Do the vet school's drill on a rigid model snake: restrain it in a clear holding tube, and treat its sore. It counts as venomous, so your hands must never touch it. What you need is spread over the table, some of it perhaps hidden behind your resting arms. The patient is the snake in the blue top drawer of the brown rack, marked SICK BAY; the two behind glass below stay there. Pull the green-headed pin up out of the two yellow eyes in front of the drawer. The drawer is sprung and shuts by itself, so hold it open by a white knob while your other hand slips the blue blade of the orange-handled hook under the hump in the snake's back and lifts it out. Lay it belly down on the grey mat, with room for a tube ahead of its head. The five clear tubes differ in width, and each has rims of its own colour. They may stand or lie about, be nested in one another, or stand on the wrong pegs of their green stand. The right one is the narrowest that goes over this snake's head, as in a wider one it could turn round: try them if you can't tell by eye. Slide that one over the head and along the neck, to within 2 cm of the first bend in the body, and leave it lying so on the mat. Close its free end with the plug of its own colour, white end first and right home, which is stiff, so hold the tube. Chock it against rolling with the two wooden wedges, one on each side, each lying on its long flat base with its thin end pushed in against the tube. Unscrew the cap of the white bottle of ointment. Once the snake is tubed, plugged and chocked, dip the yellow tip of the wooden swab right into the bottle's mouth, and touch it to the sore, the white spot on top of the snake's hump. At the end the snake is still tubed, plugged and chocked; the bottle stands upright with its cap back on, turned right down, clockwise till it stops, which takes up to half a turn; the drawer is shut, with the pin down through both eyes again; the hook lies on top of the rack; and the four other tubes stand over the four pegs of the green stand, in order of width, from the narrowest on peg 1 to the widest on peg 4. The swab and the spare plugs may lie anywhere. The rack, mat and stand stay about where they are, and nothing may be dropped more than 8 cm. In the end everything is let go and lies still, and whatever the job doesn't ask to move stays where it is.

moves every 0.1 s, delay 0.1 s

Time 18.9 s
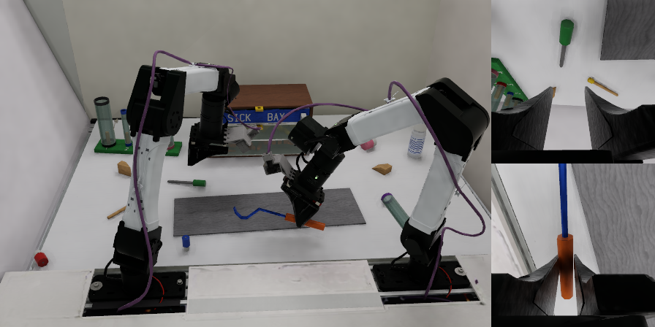C533 R530694483446584493525524594017 L465679531489599511503511401040

R468484541478539515490 L474460487516469483500
R471483537480534514490 L482470489513475485500
R474483533483531513490 L487477491510480487500
R478483528486525511490 L493484496508485490500
R480484525489521510490 L496488497507489492500
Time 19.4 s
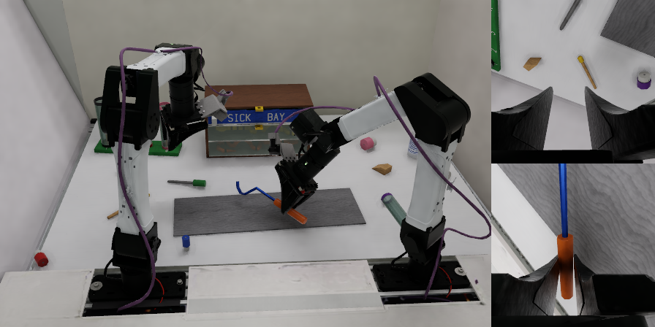C533 R523694496437578500559548565017 L454665527497597523537523410040

R484485521493515509490 L500492498506493493500
R487486518495511508490 L501493499505496494500
R490486514498506507490 L502494500505497495500
R492486512500503506490 L502494501505498496500
R492487510501501505490 L502494501505498496500
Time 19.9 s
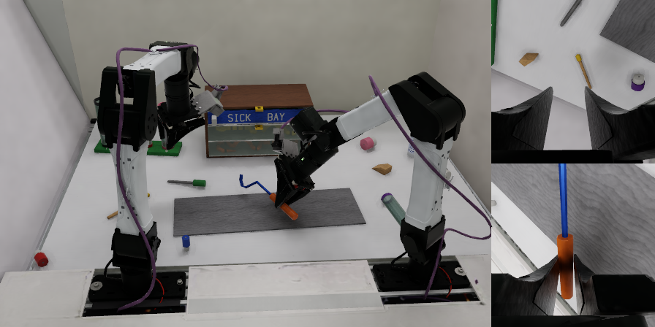C533 R520694499434575504567555550017 L453664527498597524544523413040

R493487510502501505490 L502494501505499496500
R493487510502500505490 L502494501505499496500
R494488509502500505490 L501495503504499497500
R494489509502500504490 L501498504503499498500
R496493506501500503490 L501501503
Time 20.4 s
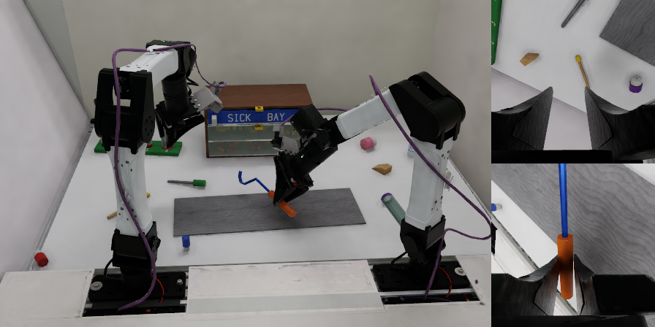C533 R519692501433574505566557549017 L453662526501596528546524414040

R498496502 L501502502
L500502500
hold
hold
R501501500
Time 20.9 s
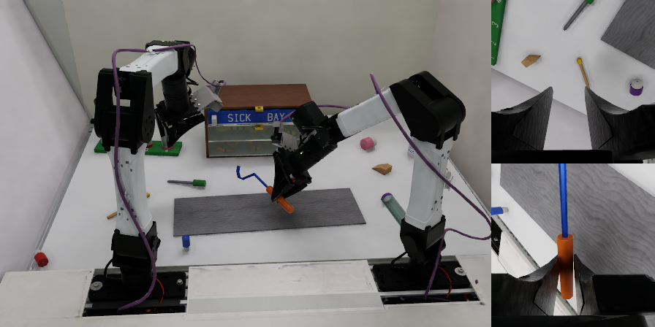C533 R518690502431572506565558550017 L453663527502596529546525415040

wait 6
R501514499
R501528499
R501534499
R503537498
R502523498
R500510501
